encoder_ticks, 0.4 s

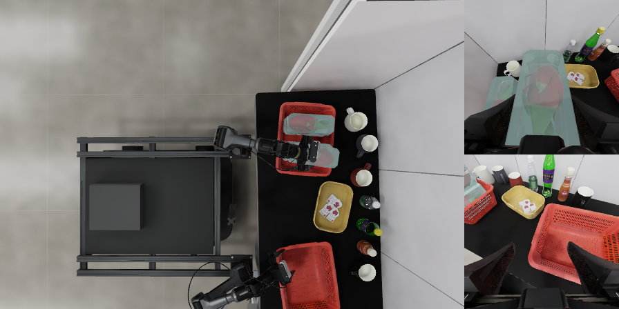R joints 22 40 -40 2 49 -2, 197 -217 206, 67 31 -67, 41 -91 -1, 98. L joints -15 66 -85 4 70 -4, 294 257 325, 68 -10 -73, -16 -99 -1, 84. Camera -14 244 2011, -2 1 -100, 100 -1 -2
2293,2499,1589,2068,2600,2029,98,1882,2794,1082,2099,2844,2006,84

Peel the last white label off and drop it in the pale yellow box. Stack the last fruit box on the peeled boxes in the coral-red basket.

2293,2499,1589,2068,2600,2029,100,1918,2770,1113,2086,2798,2013,74
